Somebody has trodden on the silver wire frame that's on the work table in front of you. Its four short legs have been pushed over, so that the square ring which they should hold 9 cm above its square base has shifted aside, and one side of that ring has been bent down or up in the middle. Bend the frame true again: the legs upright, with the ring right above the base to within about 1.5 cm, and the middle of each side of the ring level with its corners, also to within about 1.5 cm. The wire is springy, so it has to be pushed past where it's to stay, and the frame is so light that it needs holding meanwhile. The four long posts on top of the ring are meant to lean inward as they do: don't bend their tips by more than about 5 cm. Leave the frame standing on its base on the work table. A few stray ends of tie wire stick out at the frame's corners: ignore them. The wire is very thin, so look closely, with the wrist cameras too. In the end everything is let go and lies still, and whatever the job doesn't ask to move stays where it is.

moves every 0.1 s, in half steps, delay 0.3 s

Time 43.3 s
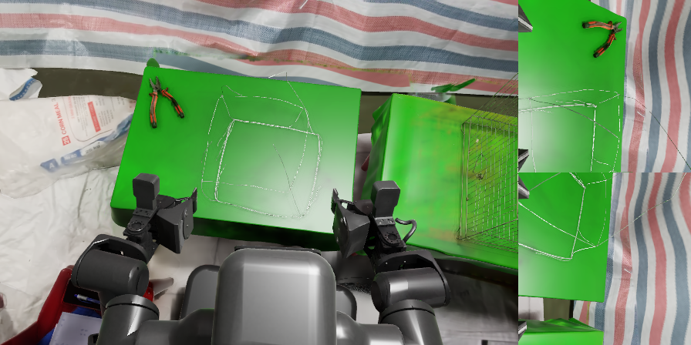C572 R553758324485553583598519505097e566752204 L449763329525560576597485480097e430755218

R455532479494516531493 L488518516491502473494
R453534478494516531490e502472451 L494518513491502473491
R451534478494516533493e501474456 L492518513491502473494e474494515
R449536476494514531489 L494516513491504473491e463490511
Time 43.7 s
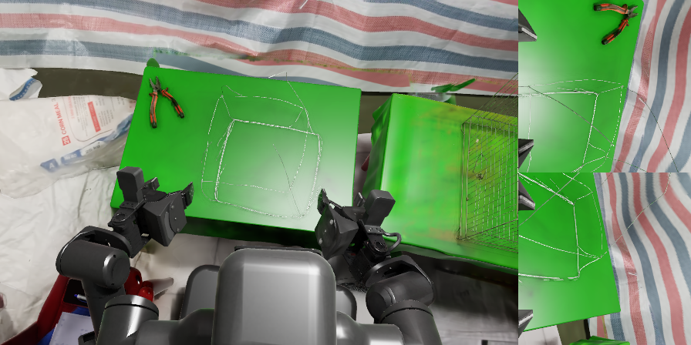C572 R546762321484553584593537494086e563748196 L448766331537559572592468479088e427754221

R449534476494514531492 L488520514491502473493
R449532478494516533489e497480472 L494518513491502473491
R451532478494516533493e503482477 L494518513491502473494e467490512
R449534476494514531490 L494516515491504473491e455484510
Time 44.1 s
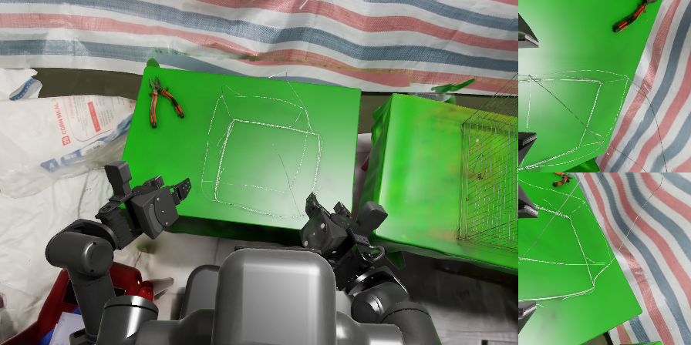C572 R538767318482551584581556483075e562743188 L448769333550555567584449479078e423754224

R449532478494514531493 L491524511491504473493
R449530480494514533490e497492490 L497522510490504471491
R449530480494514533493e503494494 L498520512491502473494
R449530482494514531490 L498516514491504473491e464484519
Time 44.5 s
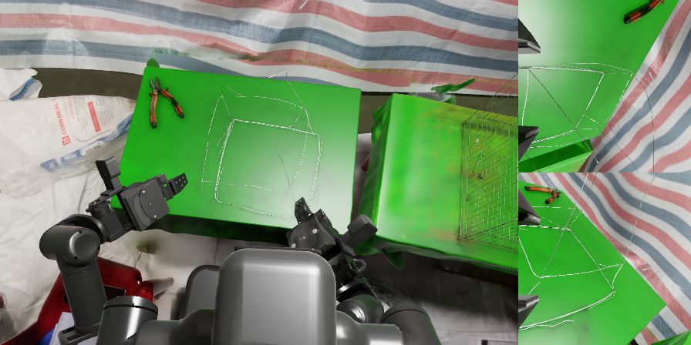C572 R529772315481549585563572473064e560740184 L447772335562547563571433481068e417752227

R450528484496514531492 L498518512490504471493e456480518
R459526495496516533491e499510512 L493522511489504473491
R464526504494516531494e505518522 L497522510489504473494
R472520518498514531493 L498518512491504473491
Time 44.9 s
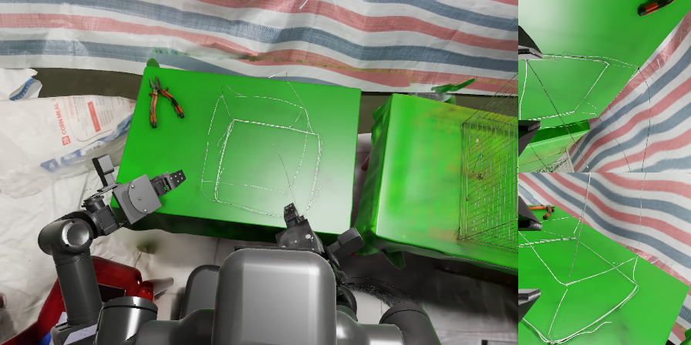C572 R519778312480546586539585463052e558740184 L446776338573536558554417484057e413750232

R477518525498514531495 L498520512491504473493
R484518530496516531493e503528540 L498520512489504473491e476484535
R482516532498516531495e506530546 L498520512489504473494e476482537
R480514533499516528492 L495522511491504473491
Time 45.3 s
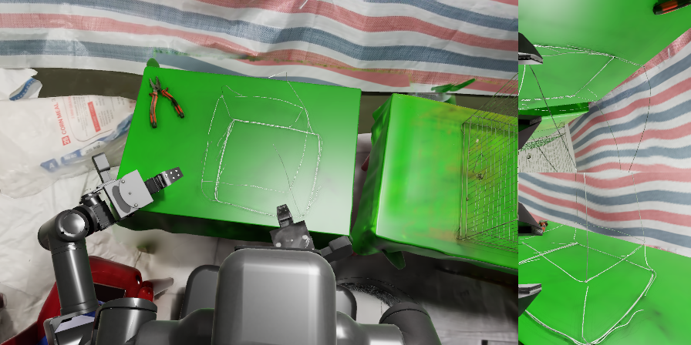C572 R515782314480545587518589458045e558743188 L446779340580526554538408488048e409748237

R481514529497514527494 L497522510491504475493
R486508520498508518500e510518533 L497514508492502485500
R490506517500506514495e514516531 L499510508495502489494
R488506516500506514500 L499508506497502488495
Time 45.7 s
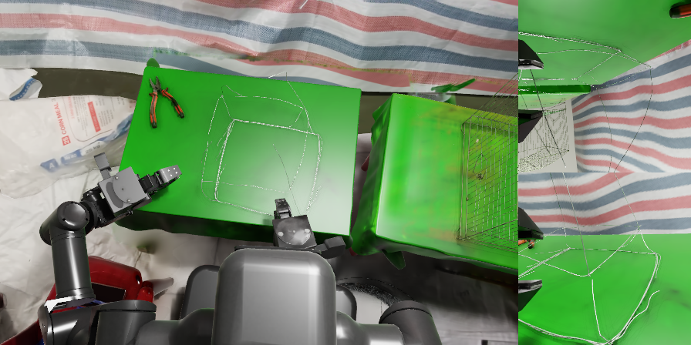C572 R512786320481543588493589455036e557747194 L445782342585513551519402493038e406745245

R490506515500508514500 L499512506495502489500
R492504513499508512500e509512525 L499510504495502491500
R495504511499506508500e524514529 L499506504497500492500
R491502511501502508500 L499506504497500492500
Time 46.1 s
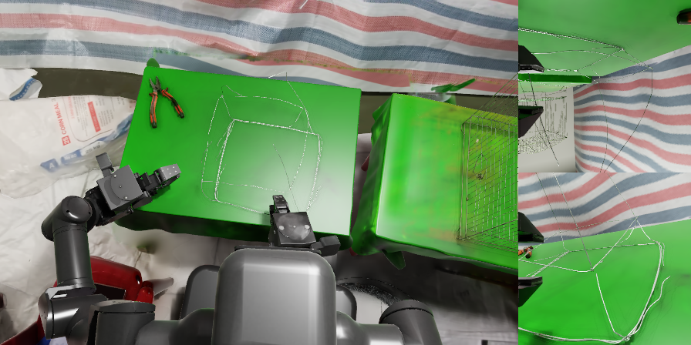C572 R511788323482542589480587455032e558750200 L445783344587506549509401496033e406744251

R491502511501504510500 L499506504497502492500e491488521
R495506511499504510500 L499506504497502492500e491486523
R497502508499502506500e517510522 L498506502
R501500506e521508520 L502504500
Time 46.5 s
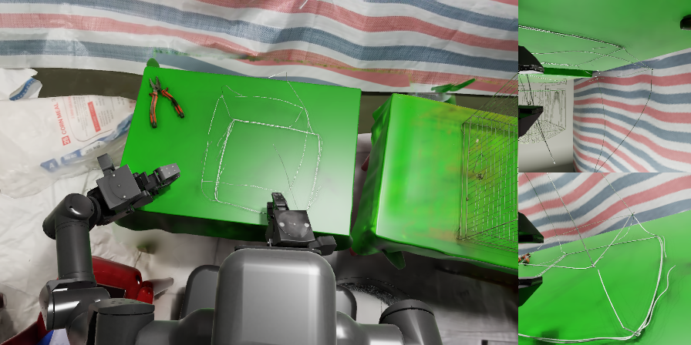C572 R510789325482541589474586455032e560752203 L445784344587502549504400498032e406743254

R496494502
R496496500
hold
hold
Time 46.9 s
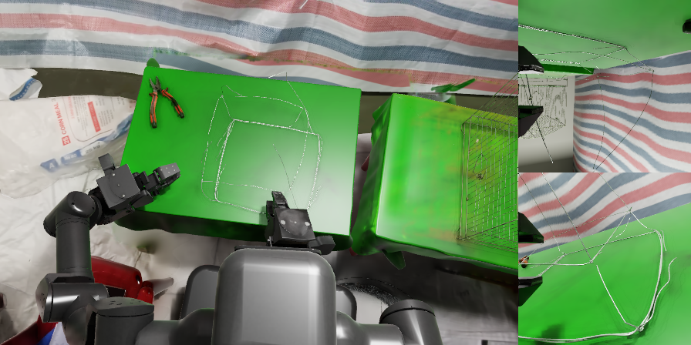C572 R510789326482541589471585455032e561753205 L445785344588501548502400499032e405742256

hold
R494506515502502498491
R489512526500502498491
R485514526498502498494e499514544
R490510519e514514545
R490504517
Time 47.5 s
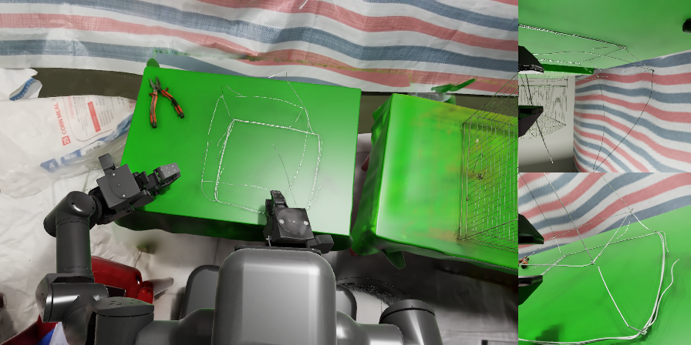C572 R508791328483542589472585455025e560754208 L445785344588501548502400499032e405742256

R492504517
R496508515e516508534
R496506515e523508539
R496504515
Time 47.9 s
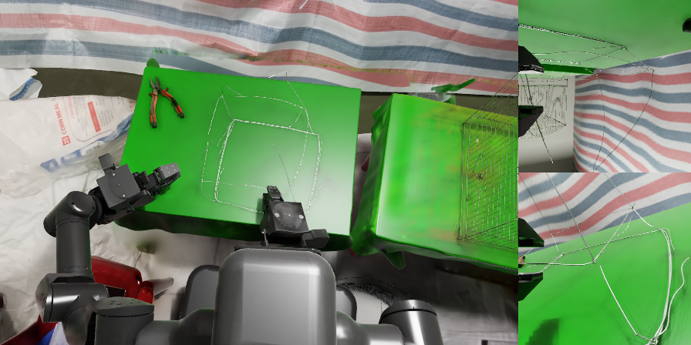C572 R507792331483542589472585455024e561755214 L445785344588501548502400499032e405742256

R496504515
R499506508e516504528
R499502506500500500476e515504524
R497496504502500500476
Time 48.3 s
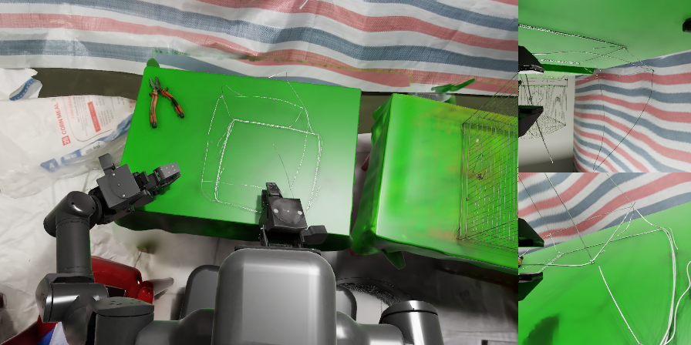C572 R506793334483542589472585455024e564756220 L445785344588501548502400499032e405742256

R498498500502500500485
hold
hold
hold
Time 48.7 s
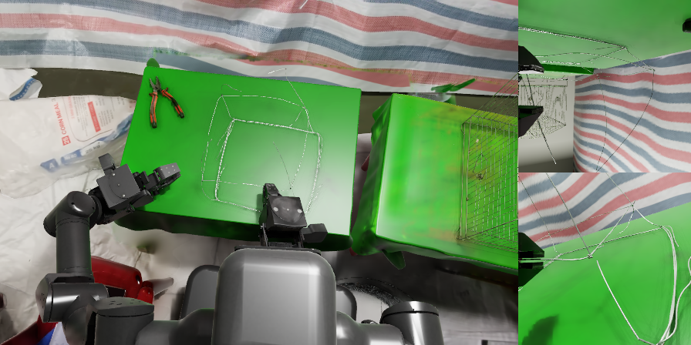C572 R506793335484541590472585456003e565757222 L445785344588501548502400499032e405742256

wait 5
R500486500
R500472500
R508460503501490508498
R515458506500482514498e579492518
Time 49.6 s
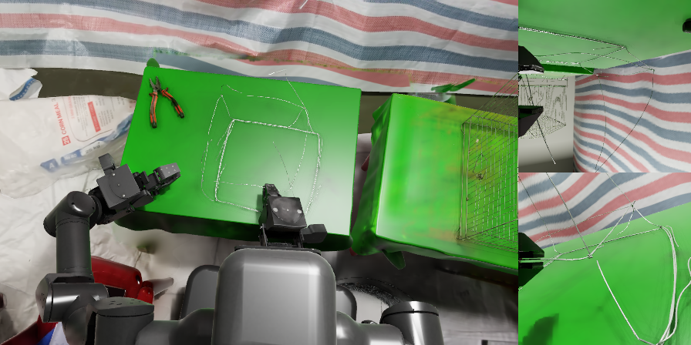C572 R506793334484542589472585455003e567757222 L445785344588501548502400499032e405742256

R530464510502478514498e595486520
R526464515504476516498
R530468514504476516498 L515502510
R534472514504478516498 L532502518
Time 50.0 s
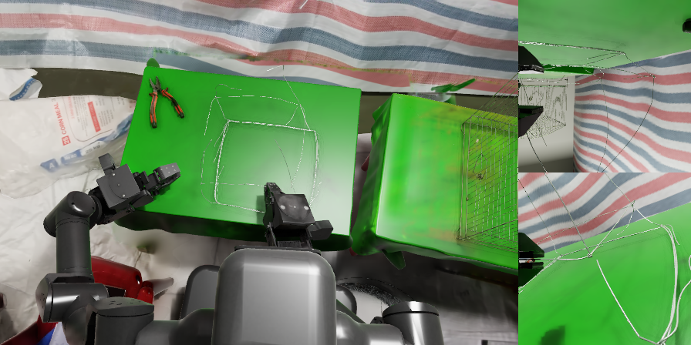C572 R508787334470541586471582451003e576755223 L445785344588501548502400499032e405742256

R525482509503488508498 L528498515
R523484509503488506498 L524496513
R515484504501484510498 L522496515
R524484511501486508498 L526496517
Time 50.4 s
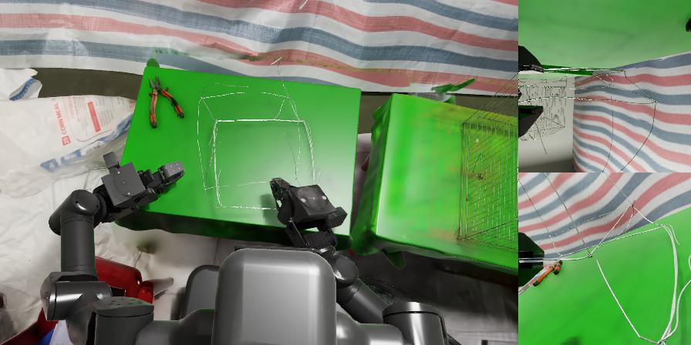C572 R512782336453536581470580447003e591751225 L449786346588502548503400499032e407743257

R515488510500494504497 L516496512
R511492509502496502497 L513498508
R504492503500496504497 L513498508
R509494505500496502497 L515498510
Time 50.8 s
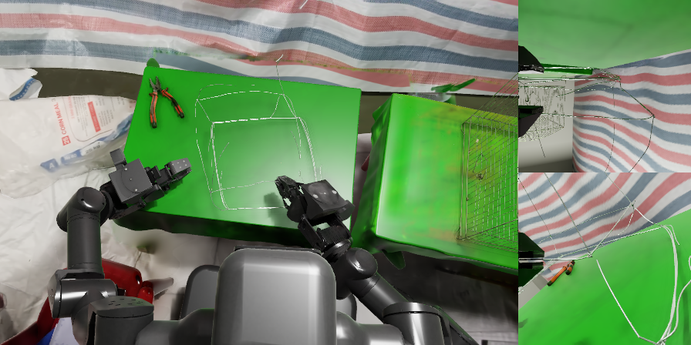C572 R515780336445533576470578445003e597748226 L453785349588502548503400499032e409744258

R507492505502496502497 L513498508
R507494505 L513498508e499496508
R507494505500498502497 L513498508e499496508
R505494505 L511502505
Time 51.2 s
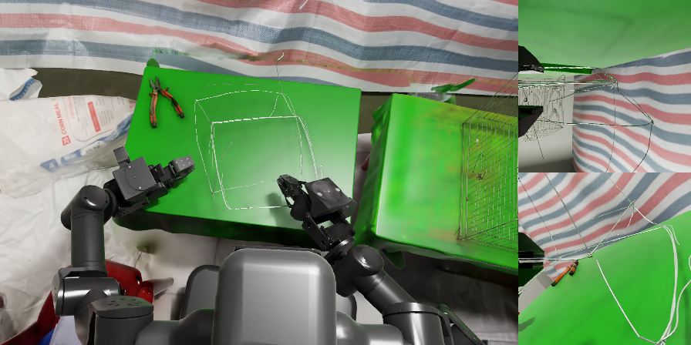C572 R515780336442532575471577444003e599747227 L455785350588502548502400499032e410744259

R503494506 L508502501
R500496504 L504500501
R500496504
R500496504
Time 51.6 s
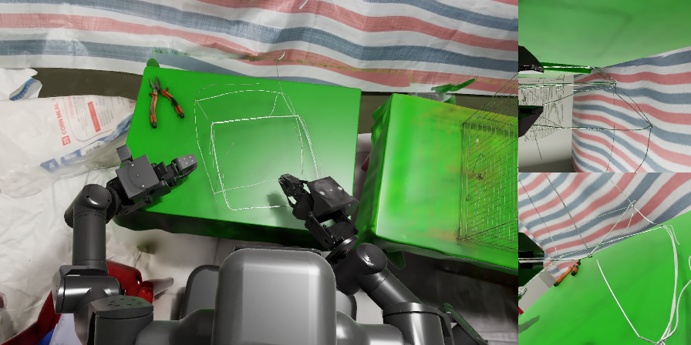C572 R516779337441532574470577444003e600747227 L456785351588502548502400499032e410744260

hold
hold
hold
hold
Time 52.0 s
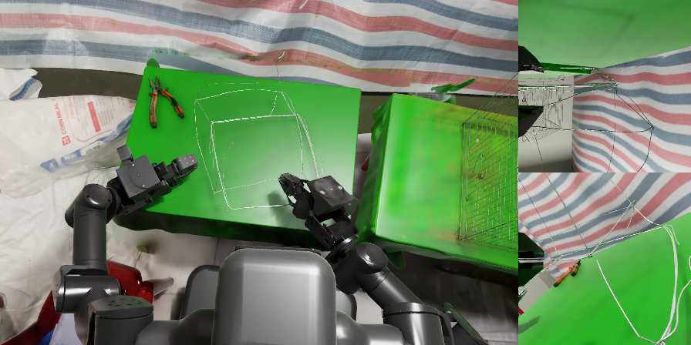C572 R516779337441531574471577444003e600747228 L457785351588502548502400499032e412744261

L526502513498500498494
L547502524496500497494
L541500521
L528498517
L526502517
L528500517498500498500
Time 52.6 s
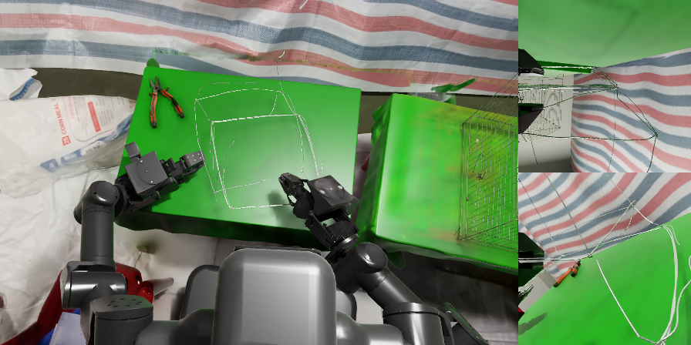C572 R516779337441531574470577444003e600747228 L463785354588501548500400501027e414745263

L518502512
L515500508
L515500508
L513500508
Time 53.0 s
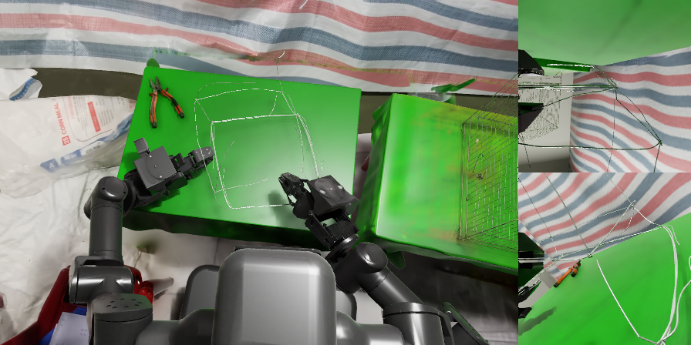C572 R516779337441531574470577444003e600747228 L468785357588501548500400502027e417745265

L511500509
L511502507
L511502507
L509502505
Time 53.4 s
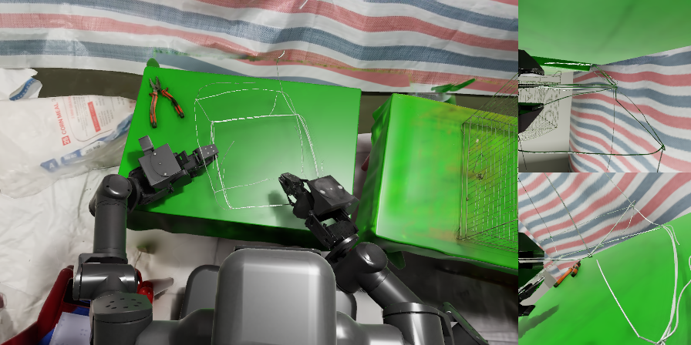C572 R516779337441531574470577444003e600747228 L471785359588501548500400502027e419745267

L504502503500500500472
L500500502500500500472
L500500502500500502483
L500500500500500502495
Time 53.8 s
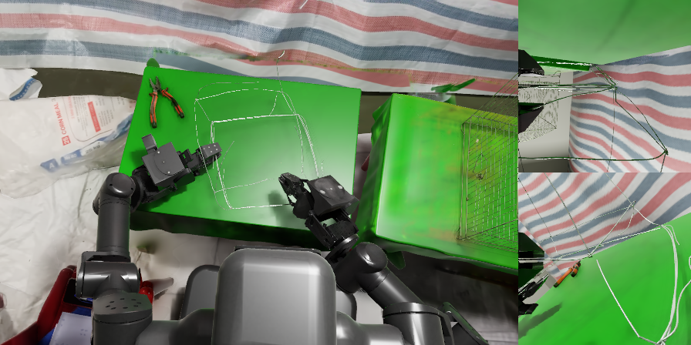C572 R516779337441531574470577444003e600747228 L473786360588501548500400502017e420745267

L500500500500500500495
L498500500500500500495
hold
hold
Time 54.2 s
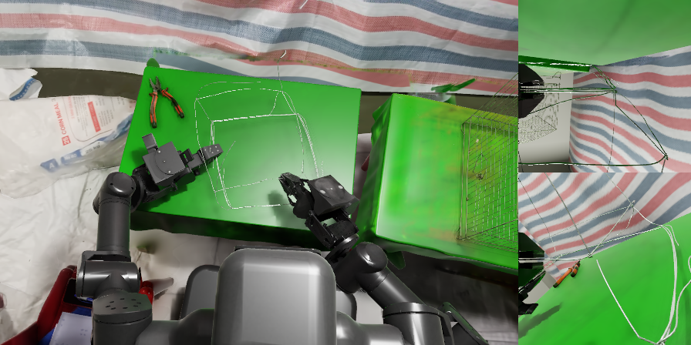C572 R516779337441531574470577444003e600747228 L473786360588501548500400502005e420745268

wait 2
R509496495
R517490490
R532484484
R544484480 L496500502
R552484481 L493500505
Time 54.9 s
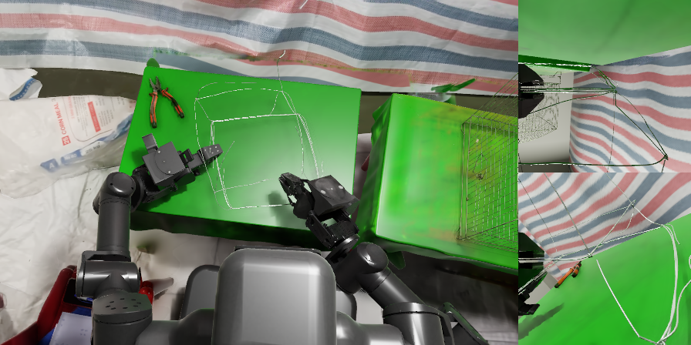C572 R517777336440531574470577444003e601745227 L473786359588501547500400502005e420745268

R552484481 L491500505
R552486479 L491500505
R550490480 L491500505
R537498487 L491500505
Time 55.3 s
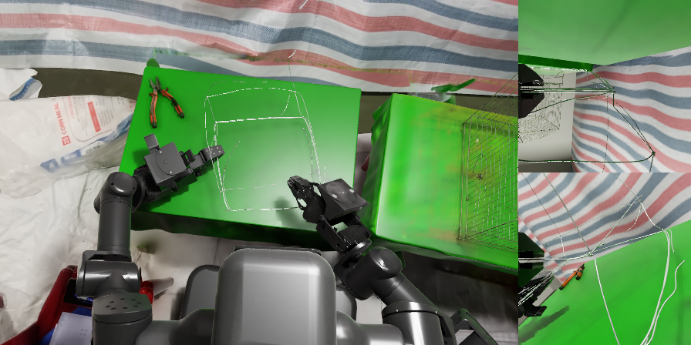C572 R524773332440530574470577444003e607741223 L474786359589501547500400502005e420745268

R531502488 L491502505
R529502488 L491500505
R529504488 L491500505
R525504491e508488483 L491500505
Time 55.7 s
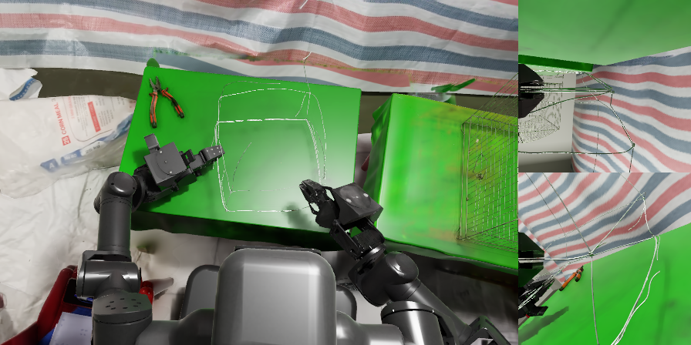C572 R530771329440531574470577444003e613736219 L474785359589501546500400502005e420745268

R521504493e504490485 L489500505
R520506496 L489500505
R519506494 L491500505
R521508493 L491500505
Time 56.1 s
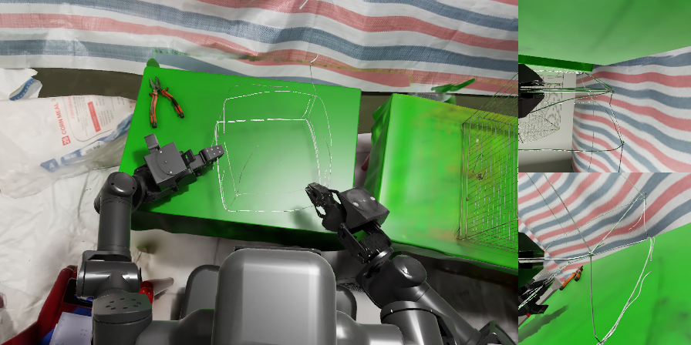C572 R533770327440531574470577444003e615733217 L474785359589501546500400502005e420745268

R520508496 L489500505
R514506498 L489500507
R512506501 L489500505
R510506501 L491500505
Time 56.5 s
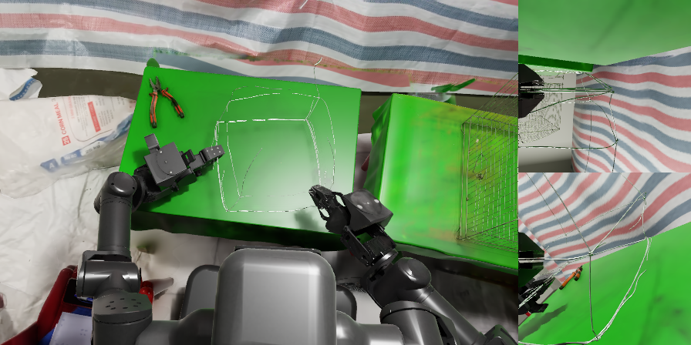C572 R535770326440530574470577444003e616731216 L474785359589501546500400502005e420745268

R508504501 L491500507
R508504503 L491500505
R508504503 L491500505
R508506503 L491500505
R508506503 L491500505
R508506501 L491500505
R508504501 L491500505
R508504503 L491500505
R508504503 L491500505
R508506503 L491500505
R507504493 L491500505502494500495
R506504485 L491500507502492500495
R506504481 L491500507502490500495
R506504487 L489498507502492500495
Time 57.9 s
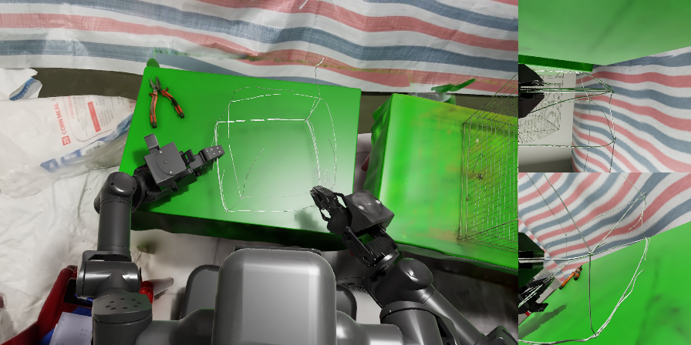C572 R536771325440530574470577444003e616730215 L474785359588501547500400502005e421746267

R507506489 L489498507502494500495
R507504489 L489498509502492500495
R506504487 L489498509502492500495
R506504485 L489498507502492500495
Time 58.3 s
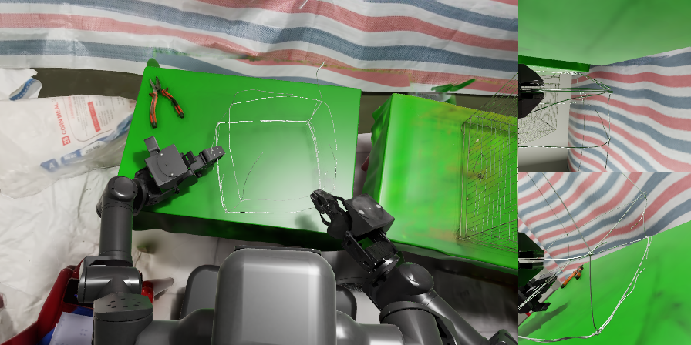C572 R536770323440530574470577444003e617729214 L474786359587501549500400502005e421747265

R504506487 L487496508502492500495
R505506491 L489498507502494500495
R506506497 L489498509
R506506499 L489498509
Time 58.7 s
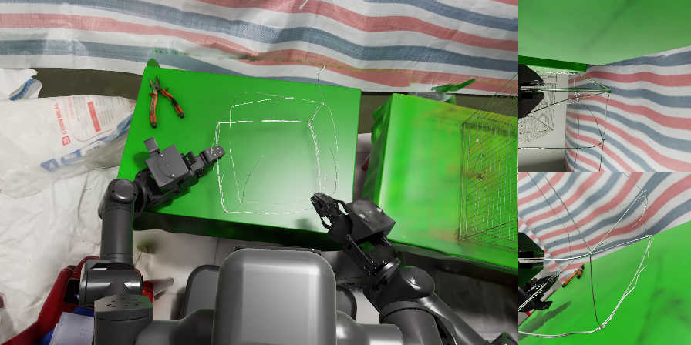C572 R536770320440530574470577444003e618728212 L474786359586501551500400501005e421748263

R506506499 L489498509
R506506499 L489498509
R506506499 L489498509
R506506499 L489498509
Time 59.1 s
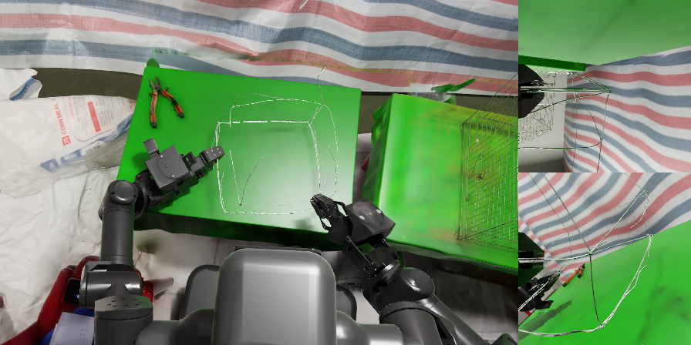C572 R536770320440530574470577444003e617728212 L474786359586501552500400501005e422748263

R506506499 L489498509
R506506499 L489498509
R506506499 L489498509
R506506499 L489498509
R506506499 L489498507
R506506499 L489498507
R499508492497506494497 L491498507
R492508485495514491497 L489498507
R477506493493518489497 L489500507
R470506502491520489497 L489500507
R473498507495514495497 L491498507
R472494503498506498497 L496498502
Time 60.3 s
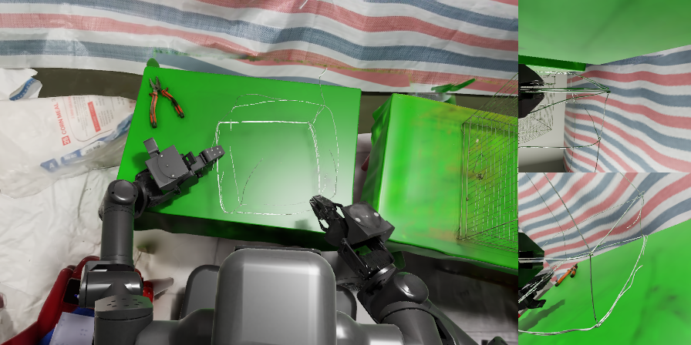C572 R534771319451537579471578445003e613732210 L473786359585501552501400501005e421748263

R476498501498504498497 L504500498
R476496499 L508500497
R474494499498500500497 L509500495
R476494499 L509498495
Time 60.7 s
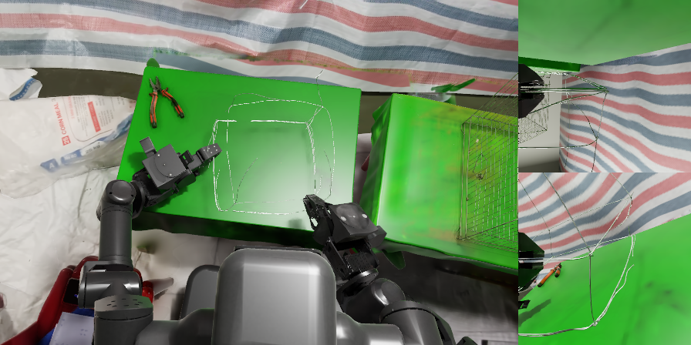C572 R531771321457540581470578445003e607738210 L471786361584501554501400500005e421748263

R474494499500500500497 L511498495
R478496499e473518497 L511498495
R479498497 L511498495
R487500496 L511498495
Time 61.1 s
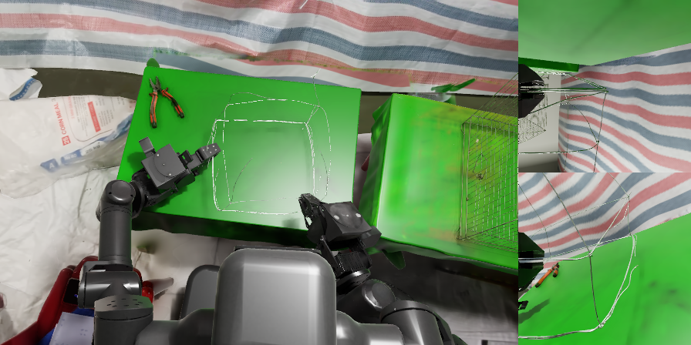C572 R528771321459541581470578445003e603741211 L471786361584501555501400500005e421748263

R493502495 L511498495
R493502495 L511498493
R493502495 L511498493
R496502497 L509498495
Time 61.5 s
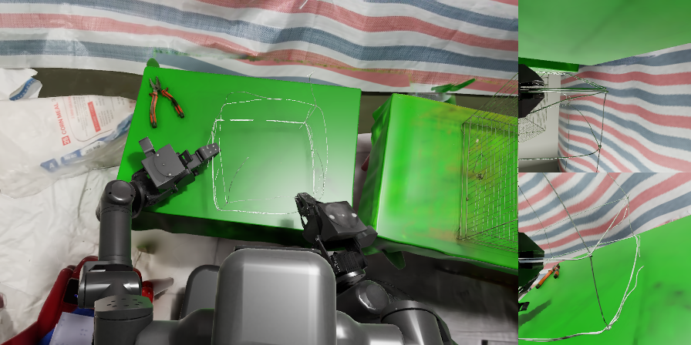C572 R526770321459541582470578445003e601742210 L471786361584501554501400500005e421748263

R496502497 L509500495
R496502497 L509500495
R496502497 L509500495
R496502497 L509500495
R496502497 L509500495
R496502497 L509500495
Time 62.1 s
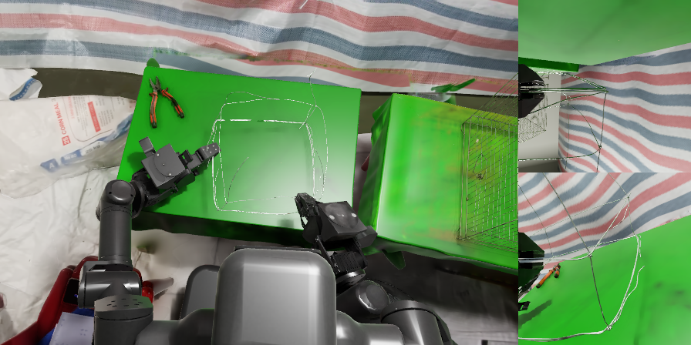C572 R526770321459541581470578445003e600743210 L471786361584501554501400500005e421748263

R496502497 L509500495
R496502497 L507500495
R496502497 L507500495
R496502497 L507500495
R486500498 L507500495
R479498497 L507500495
R479498497 L507500495
R483500496 L507500495
R484500498 L507500495
R488500498 L507500495
R494502499 L505500495
